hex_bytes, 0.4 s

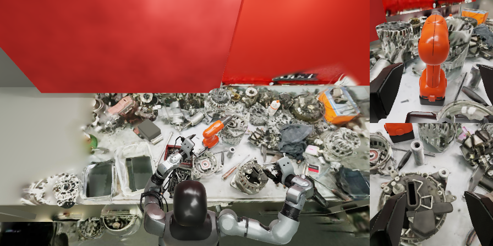R 400 872 307, -34 64 69, 90 1 43, 57. L 97 914 453, 76 9 64, 64 -1 -76, 82. Camera 1098, 2 85 52, 100 -2 0

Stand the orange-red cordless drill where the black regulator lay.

8008008008008008004A98067CBADF7C2800805000
